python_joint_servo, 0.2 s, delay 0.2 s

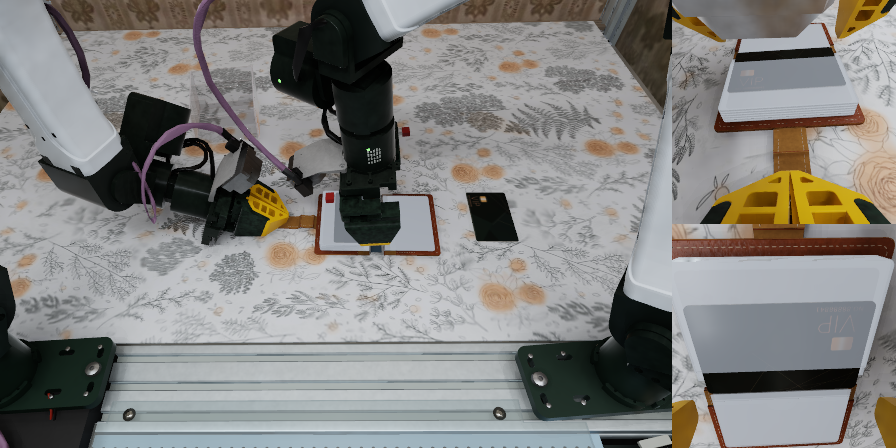R joints 47 108 70 -55 6 -37, 212 -70 40, 4 -10 -99, 100 -2 4, 93. L joints -28 114 25 43 59 45, 216 53 13, -3 -93 -37, -100 5 -4, 0. Camera -161 -33 457, 63 2 -77, 0 -100 -2
right.servo_j([0.818, 1.881, 1.220, -0.964, 0.105, -0.651])
right.gripper.move(0.093)
left.servo_j([-0.483, 1.988, 0.436, 0.748, 1.034, 0.777])
left.gripper.move(0.000)

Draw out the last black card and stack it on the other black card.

right.servo_j([0.823, 1.951, 1.234, -0.968, 0.109, -0.644])
left.servo_j([-0.485, 1.982, 0.422, 0.701, 1.006, 0.775])
